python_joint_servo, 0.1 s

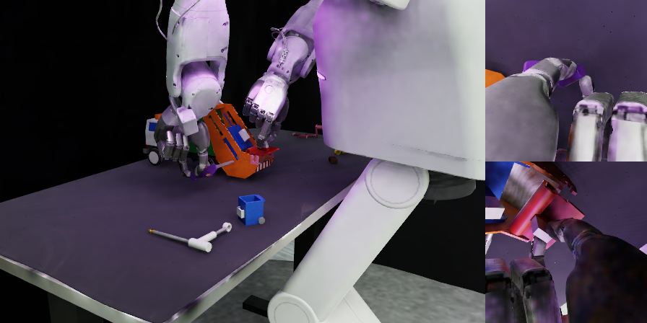R joints 111 -23 -43 109 -127 0 2, 326 4 94, 21 -7 -98, -15 -99 4, 7, tips -35 -87 194, -32 -100 192, -18 -75 99, 1 -78 91, 19 -87 80. L joints 124 -12 -81 100 -36 -15 -11, 407 178 45, -28 0 -96, 96 6 -28, 12, tips -39 85 193, -39 105 193, -17 75 101, 3 76 93, 21 82 84. Camera -227 922 338, 54 -80 -26, -83 -56 0
right.servo_j([1.931, -0.399, -0.757, 1.907, -2.212, 0.007, 0.036])
right.gripper.move(0.007)
right.move_thumb(-0.035, -0.087, 0.194)
right.move_index(-0.032, -0.100, 0.192)
right.move_middle(-0.018, -0.075, 0.099)
right.move_ring(0.001, -0.078, 0.091)
right.move_little(0.019, -0.087, 0.080)
left.servo_j([2.156, -0.204, -1.419, 1.737, -0.627, -0.254, -0.188])
left.gripper.move(0.012)
left.move_thumb(-0.039, 0.085, 0.193)
left.move_index(-0.039, 0.105, 0.193)
left.move_middle(-0.017, 0.075, 0.101)
left.move_ring(0.003, 0.076, 0.093)
left.move_little(0.021, 0.082, 0.084)

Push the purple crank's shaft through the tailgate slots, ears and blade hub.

right.servo_j([1.925, -0.393, -0.757, 1.891, -2.214, 0.000, 0.043])
right.gripper.move(0.000)
left.gripper.move(0.000)
